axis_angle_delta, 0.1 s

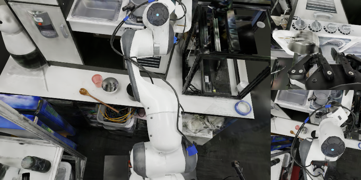R 678 20 606, 68 -2 -73, 3 100 0, 32. Camera -42 100 1296, 46 0 -89, -1 -100 0

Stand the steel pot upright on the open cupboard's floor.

position: 4.7 -1.8 0.3; rotation: 0.07 0.52 -0.85 2.4; gripper: 3.1
